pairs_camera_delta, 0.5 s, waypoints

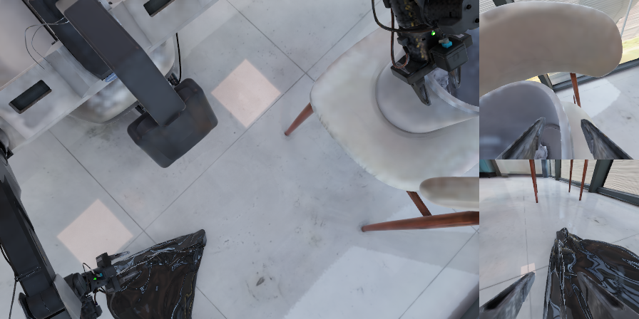R -333 315 1100, 64 -18 74, 42 89 -15, 58. L 332 -114 602, 53 64 56, -82 55 15, 47. Camera 1253, 0 -16 -99

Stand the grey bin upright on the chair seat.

R: position x=+0 y=+0 z=+0 grip=+1 | L: position x=-9 y=-4 z=-15 rotation rx=+0.2 ry=-1.2 rz=-0.5 grip=+1
